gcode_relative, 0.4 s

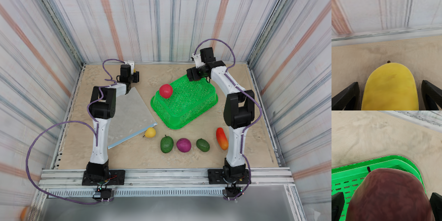R 544 -170 137, 56 22 -80, 37 -93 0, 90. L 651 220 23, 87 -3 -50, -6 -100 -5, 68. Camera -165 3 956, 49 0 -87, -1 -100 0

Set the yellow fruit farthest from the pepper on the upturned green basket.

T1 G91 G1 X-0.2 Y0.6 Z-1.0 A0.1 B0.1 C0.1 S90.7
T2 G91 G1 X0.1 Y0.7 Z-0.8 A0.1 B0.0 C-0.1 S54.1
